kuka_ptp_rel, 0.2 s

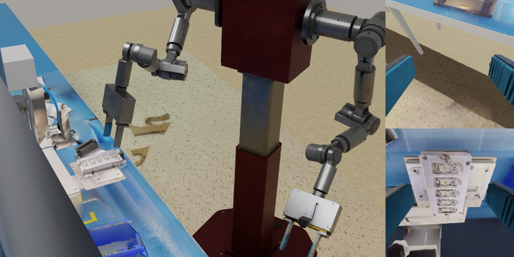R joints 147 -106 75 67 -6 -111 45, 477 -291 241, 27 -7 -96, 43 90 5, 74. L joints -78 -89 105 -102 20 43 -22, 469 381 98, 76 2 -65, 0 -100 -3, 74. Torso joints 305. Base. Camera 1564 776 1186, -71 -48 -52, -57 82 0

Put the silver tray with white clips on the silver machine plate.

END
